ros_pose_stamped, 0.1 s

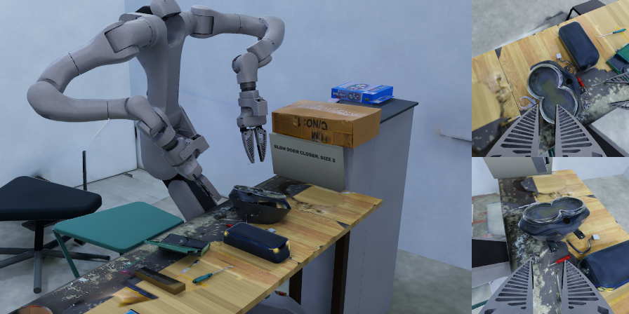R 238 -152 116, 39 41 -82, 79 -61 7, 56. L 341 13 201, 21 -21 -95, -71 -71 0, 28. Camera 882 -1666 849, -33 88 -34, 94 35 0
right_pose: {position: {x: 0.2378, y: -0.1521, z: 0.1162}, orientation: {x: -0.853, y: -0.429, z: -0.281, w: 0.100}}
right_gripper: {position: 0.0564}
left_pose: {position: {x: 0.3412, y: 0.0126, z: 0.2014}, orientation: {x: 0.913, y: -0.379, z: 0.139, w: 0.060}}
left_gripper: {position: 0.0281}

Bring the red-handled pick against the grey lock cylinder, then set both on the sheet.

right_pose: {position: {x: 0.2368, y: -0.1481, z: 0.1091}, orientation: {x: -0.853, y: -0.433, z: -0.275, w: 0.100}}
right_gripper: {position: 0.0562}
left_pose: {position: {x: 0.3472, y: -0.0050, z: 0.2013}, orientation: {x: 0.917, y: -0.371, z: 0.135, w: 0.056}}
left_gripper: {position: 0.0274}
